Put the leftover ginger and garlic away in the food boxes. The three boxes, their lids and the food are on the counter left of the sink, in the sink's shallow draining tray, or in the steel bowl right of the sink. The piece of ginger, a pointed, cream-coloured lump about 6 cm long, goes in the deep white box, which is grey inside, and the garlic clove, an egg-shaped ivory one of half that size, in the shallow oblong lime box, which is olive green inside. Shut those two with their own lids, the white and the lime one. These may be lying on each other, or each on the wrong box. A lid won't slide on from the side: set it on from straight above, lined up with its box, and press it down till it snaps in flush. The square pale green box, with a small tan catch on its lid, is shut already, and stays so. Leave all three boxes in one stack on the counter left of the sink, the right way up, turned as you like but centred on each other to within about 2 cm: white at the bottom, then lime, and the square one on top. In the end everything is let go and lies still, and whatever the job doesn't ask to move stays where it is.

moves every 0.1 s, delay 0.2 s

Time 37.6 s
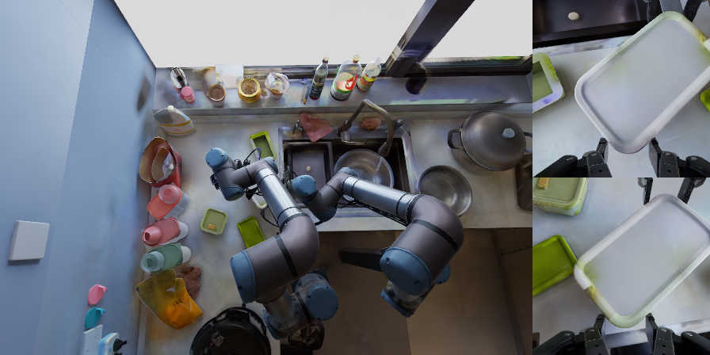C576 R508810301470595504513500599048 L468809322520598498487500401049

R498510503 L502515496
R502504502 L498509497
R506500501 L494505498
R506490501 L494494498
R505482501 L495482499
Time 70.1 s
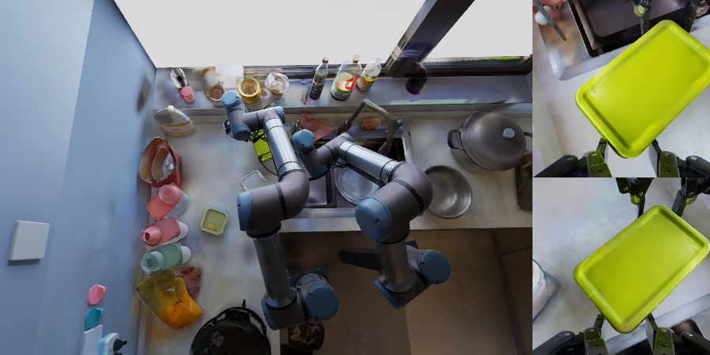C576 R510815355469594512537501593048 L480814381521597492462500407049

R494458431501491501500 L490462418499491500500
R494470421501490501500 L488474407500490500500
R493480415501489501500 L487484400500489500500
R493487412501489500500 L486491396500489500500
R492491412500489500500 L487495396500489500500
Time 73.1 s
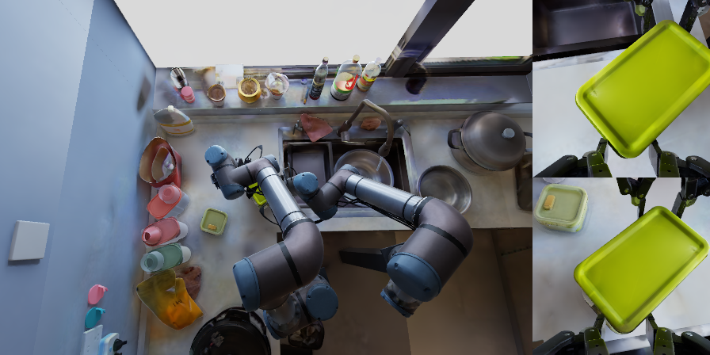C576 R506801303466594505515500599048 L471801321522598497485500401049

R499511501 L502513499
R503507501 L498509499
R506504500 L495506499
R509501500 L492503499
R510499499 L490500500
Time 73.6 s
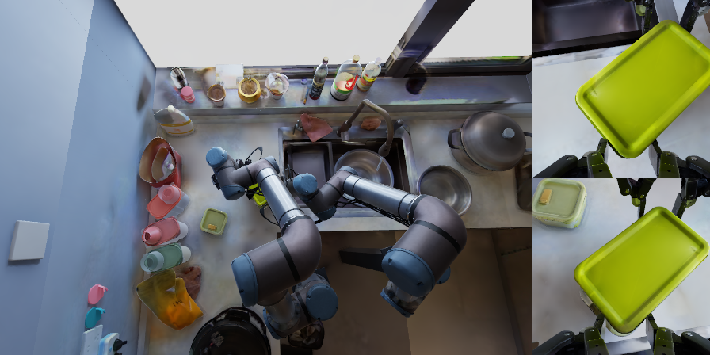C576 R506805303466594505514500599048 L471806321522597497485500401049

R508497499 L491499501
R505497499 L494499501
R503498499 L496500500
L498501500
hold
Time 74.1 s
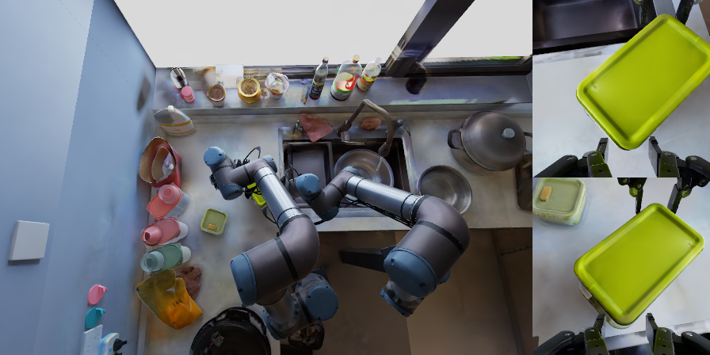C576 R508805303466594505515500599048 L469805321522597496485500401048

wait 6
R500489501 L500488500
R500478501 L500477500
R497461501500498500500 L497461496500498500500
R494447501500496500500 L494447494501496501500
R478454500500483499500 L475457471502483500500
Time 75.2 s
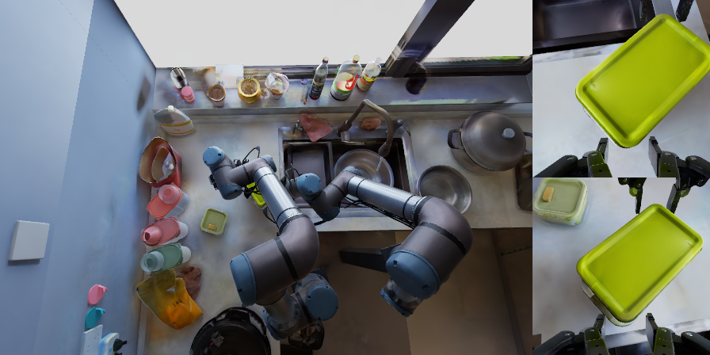C576 R509803302466594505514500599048 L468804321523597496485499401048

R464463499500471498500 L457470449503470500500
R444479497500458497500 L443488427504458500500
R430492496501449497500 L435502412505449501500
R417505494501444497492 L435511404505444501492
R408512492501441497492 L437516400505441502492
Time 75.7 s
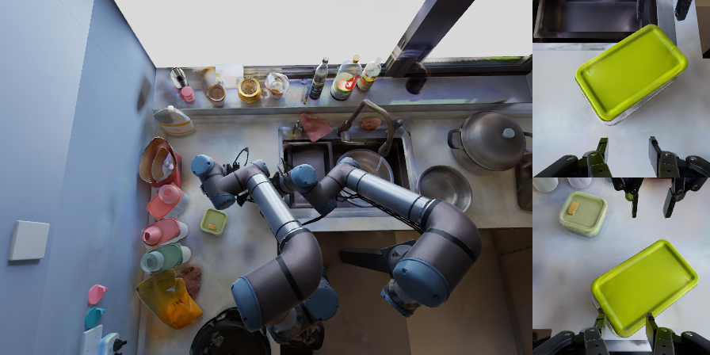C576 R501791303468595498494500600048 L459794311522597502506501400048

R399521488501440497492 L442521401505440502492
R393528484502439497490 L447523403505439502490
R387537478502439497495 L452527407505439503500
R383543473503439498500 L456530412504439503500
R393551471503445498500 L462537423504445503500
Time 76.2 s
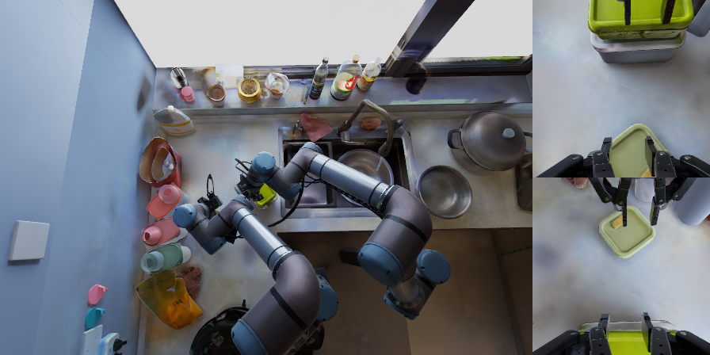C576 R473795301477596482438500578039 L440800282514597519562506422040

R404558471502452499500 L467544434503452503500
R432555476502466499500 L477545453502466502500
R456551483501478499500 L485542469502478501500
R477537489501487499500 L492530482501487501500
R489525494500493500500 L496520491501493500500
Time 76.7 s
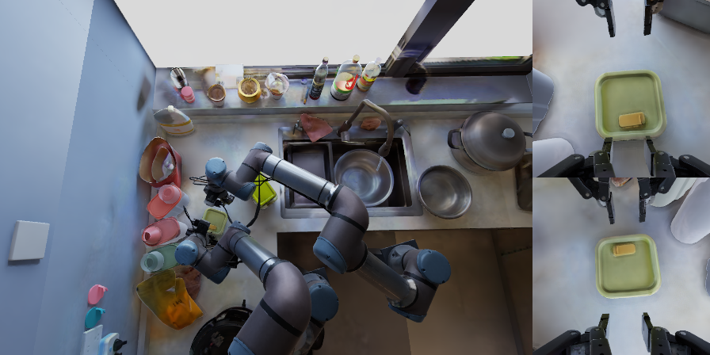C576 R442809294490597476406500535039 L429811260498597526593511465038

R495515497500497500500 L498511495500497500500
R498508498 L499506498
R499505499 L500503499
R499503499
R499502499
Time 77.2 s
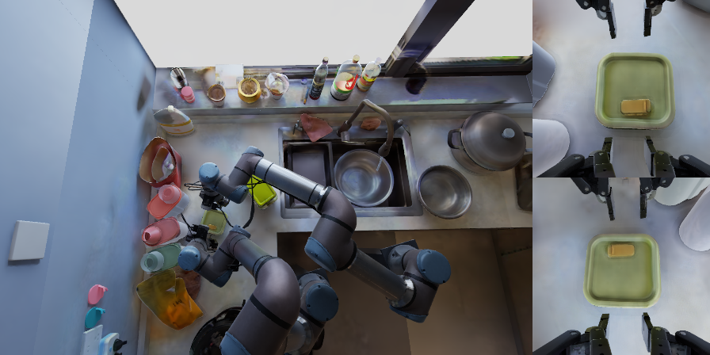C576 R438816292493597475404500528039 L427817257496596526595512472038

hold
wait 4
R502508501 L502508501
R504517501 L504516503
R505523501 L504522503500501500500
R506528501 L504525504
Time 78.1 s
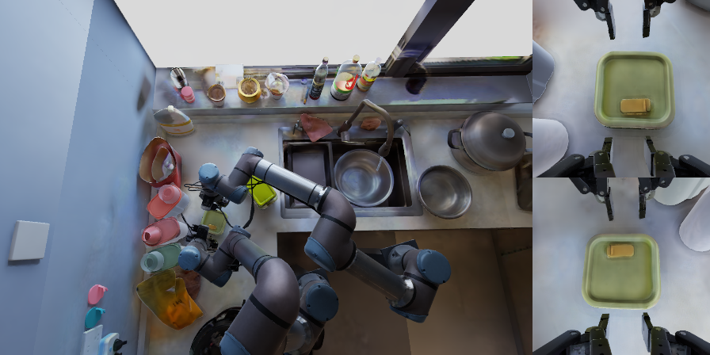C576 R438817292492597475404500528039 L428818257496596526596511473038

R505527502 L503525503
R503526502 L502524502
R501520497 L502518505
R500514493 L503512508
R499508492 L503507510
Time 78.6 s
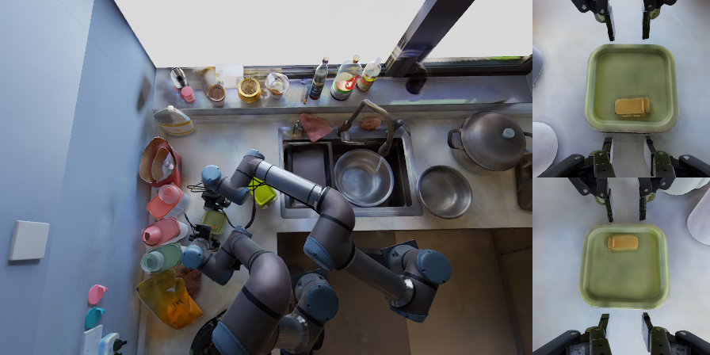C576 R439824292492597475404499528039 L429825258496597526595511472038

R499503490 L503504510
R499501492 L502502508
R500500495 L502501506
R500489496 L501490504
R500478496 L501479504
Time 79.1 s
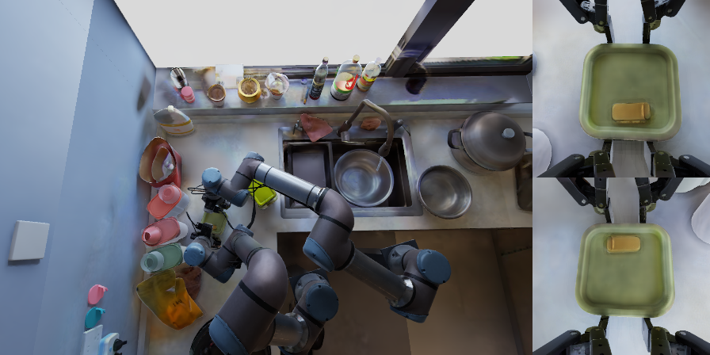C576 R438826291492597475404500528039 L429827260496597526595511472038

R500458496 L501458503
R499439496 L500439504
R501426498 L502427506
R504419500 L505420508
R516422508 L517423516
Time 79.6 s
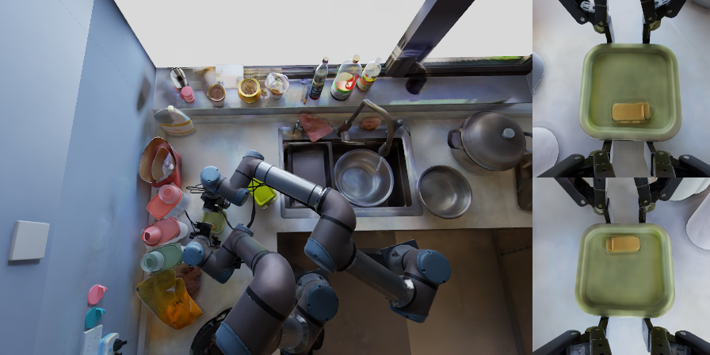C576 R439819290493597475404500528039 L430820260497597525595511472038

R527426516 L528427524
R546436528 L546437536
R561446538 L561446545
R573456545 L573455553
R580462549 L580462557
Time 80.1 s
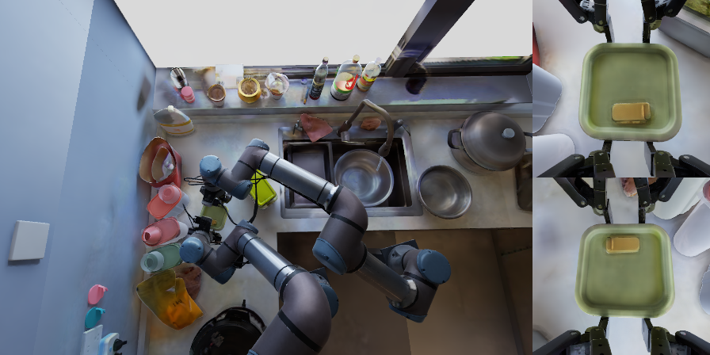C576 R445797295493597476404500528039 L436798264496597525595511472038

R583469551 L584469559
R585474552 L586474560
R585480552 L586479560
R585484552 L586483560
R575490545 L576489554
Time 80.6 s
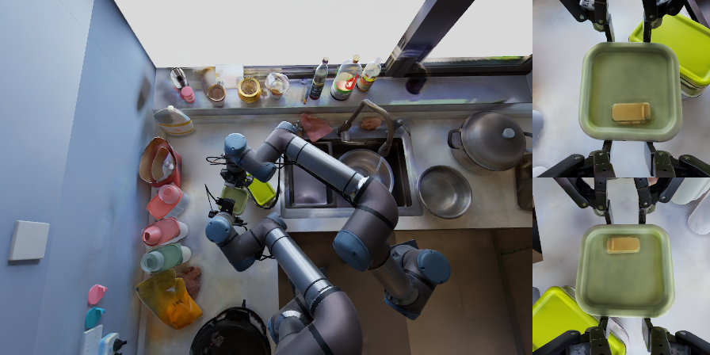C576 R468787311493597476404500528039 L459788280496597525595511472038

R566495539 L567494547
R547503526 L548501535
R532510516 L533507525
R518510508 L519507516
R510508502 L511505511
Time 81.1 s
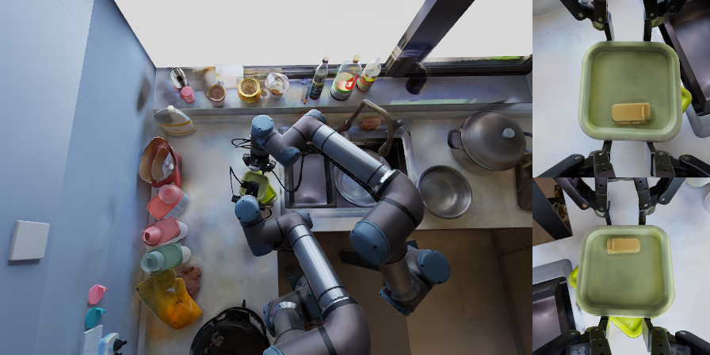C576 R489784325493597476404500528039 L480786294496597524595511472038

R505505499 L506502507
R502502497 L503500506
R501500496 L502498505
R500499496 L501498505
R500499496 L501498505
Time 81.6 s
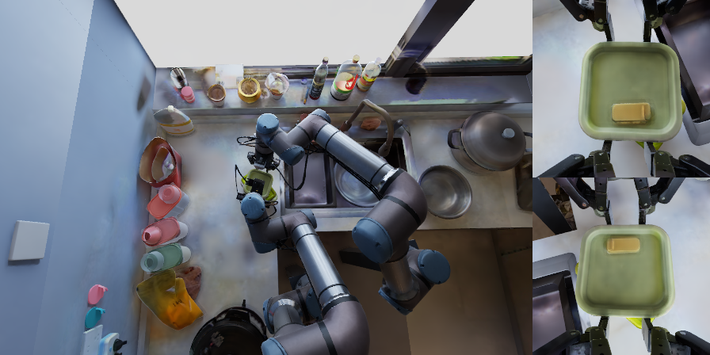C576 R493787327492597476404500528039 L484788296496597525595511472038

R500499496 L501497505
R500499496 L501497504
R500499496 L501497504
R500499496 L501497504
R500499496 L501497504
R500499496 L501497504
R500499496 L501497504
R500506494 L501503503
R500514493 L501509502
R500518493 L501513502
R500521493 L501515502
R500517494 L501512502
R500513494 L501507503
R501508498 L500503500
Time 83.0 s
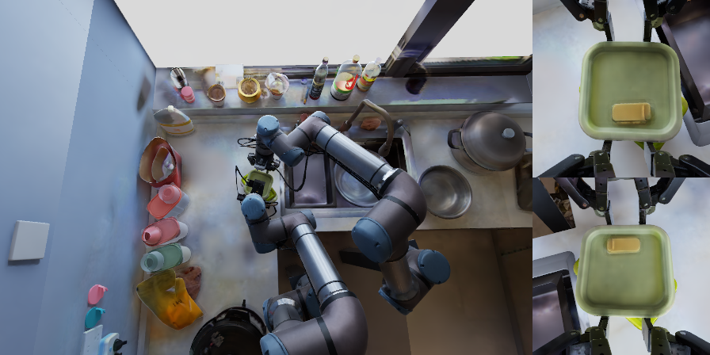C576 R493790327492597476404499528039 L484791296496597525595511472038

R502505502 L499500497
R502502504 L498498495
R503499507 L497496493
R503498507 L497495494
R502498506 L498497495
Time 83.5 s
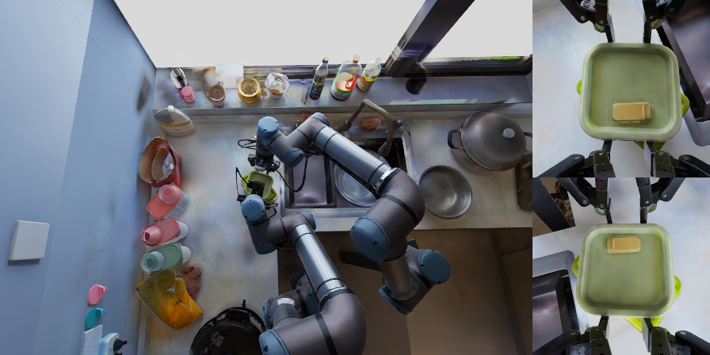C576 R493792327493597475404500528039 L484793295496597525595511472038

R502499504 L499498497
R501499502 L500498498
hold
hold
hold
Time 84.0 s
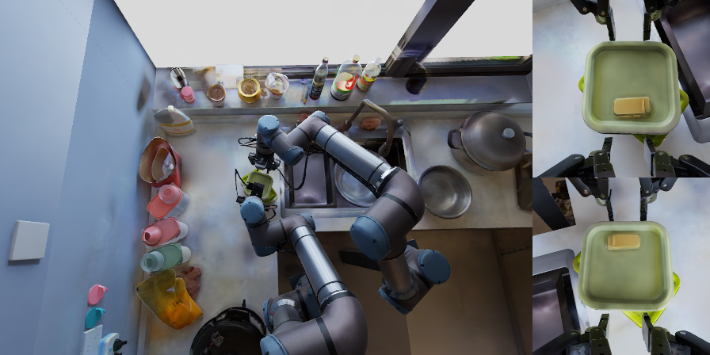C576 R493792328493597475404500528039 L483792294496597526595511472038

hold
hold
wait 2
R501492503500501500511 L499493497500500500513
R502484507500501500511 L497485494500500500513
R503474511500501500525 L496474490500500500527
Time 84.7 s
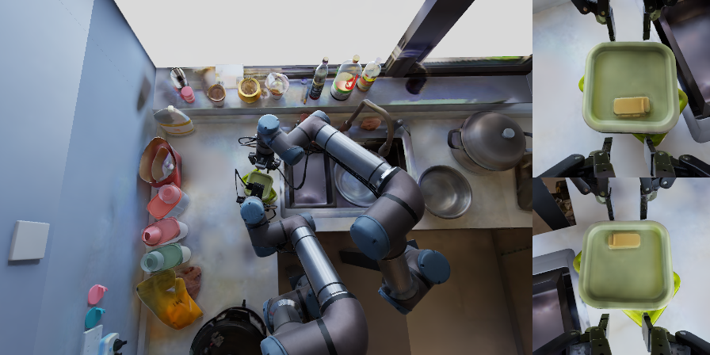C576 R494792328493597475404500528039 L483791294496596526595511472038

R504465514500501500525 L495466488501500500527
R504459516501500500536 L494460486501500500535
R505456517501500500529 L494458484500500500528
R504459516501500500531 L495461485500500500530
R504463514500500500523 L495465487500500500522
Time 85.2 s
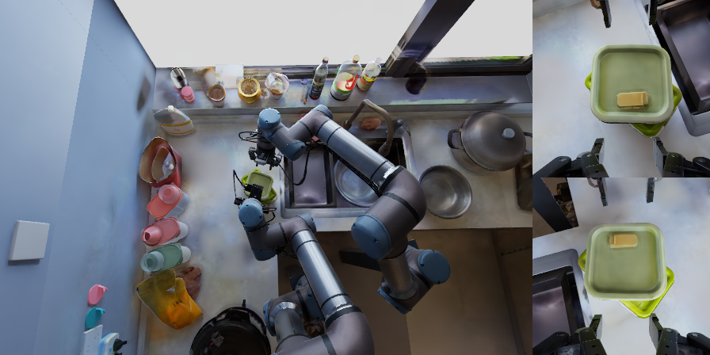C576 R495785331493597475404500528060 L482784291496596526595511472062

R503473510500500500517 L497475491500500500516
R502481506500500500507 L498484494500500500508
R501489503500500500505 L499491497500500500505
R500493502 L499495499
R500495501 L499497500
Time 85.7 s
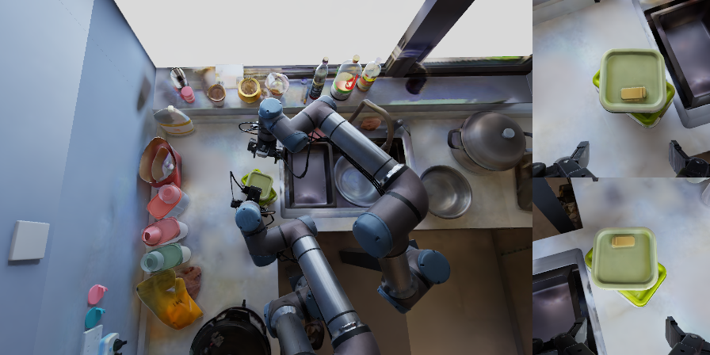C576 R496776335493597475404501528087 L481775287496597526595511472088

R500497500
hold
hold
hold
hold
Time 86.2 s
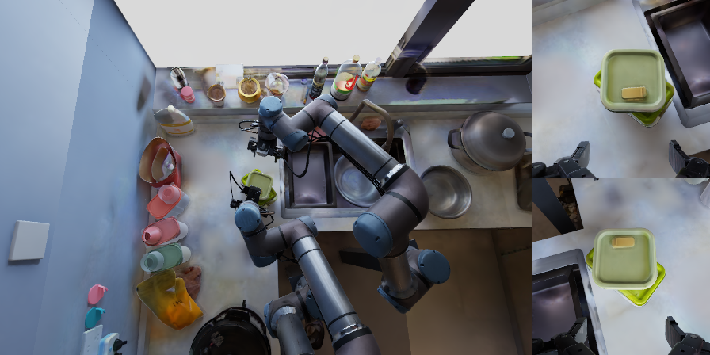C576 R496774336493597475404500528087 L481774287496597526595511472087

hold
hold
hold
hold
hold
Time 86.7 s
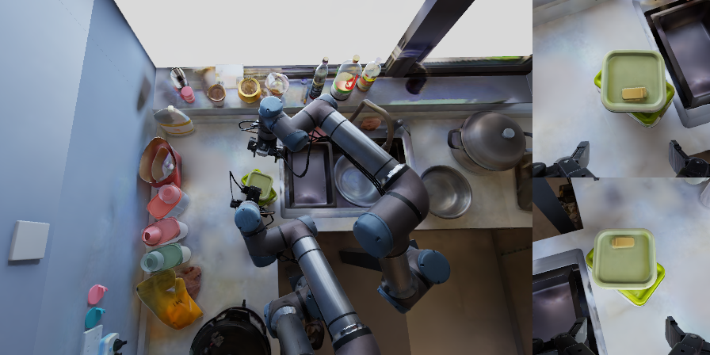C576 R496774336493597475404500528087 L481774287496596526595511472087

hold
hold
hold
hold
hold
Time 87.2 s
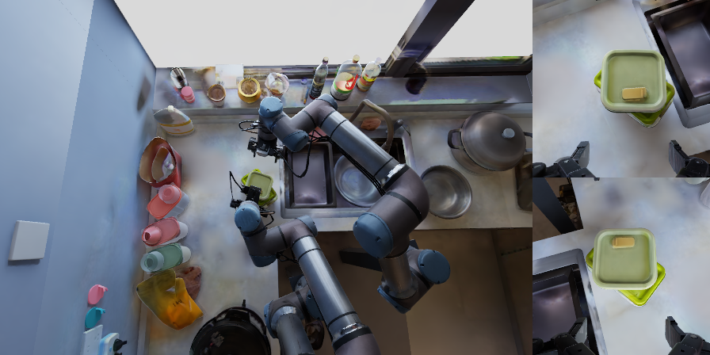C576 R496774335493597475404500528087 L481774287496596526595511472087

hold
hold
hold
hold
hold
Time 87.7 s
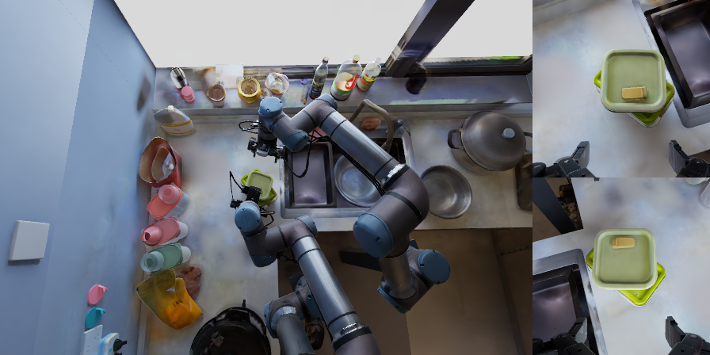C576 R496774335493597475404500528087 L481774287496596526595511472087

done
